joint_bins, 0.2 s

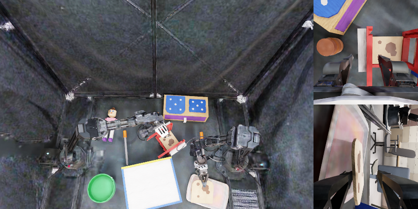R joints -13 8 52 53 80 121, -131 -272 72, -87 -23 -43, -44 -1 90, 39. L joints 18 31 -19 4 67 161, 170 -45 98, 10 -16 -98, -83 -56 1, 56. Camera -231 -23 1260, 43 1 -90, 2 -100 0

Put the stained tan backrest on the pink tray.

114 129 119 115 138 130 155 129 131 132 127 120 129 220
